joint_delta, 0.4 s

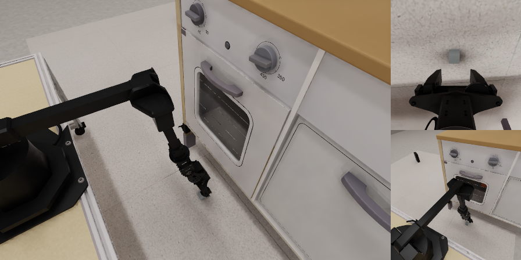R joints -7 87 -8 -3 -9 1, 356 -44 65, 34 -3 -94, 10 99 0, 51. Camera 151 -314 742, 35 54 -76, 84 -54 0

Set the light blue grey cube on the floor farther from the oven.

R495569424504512494499
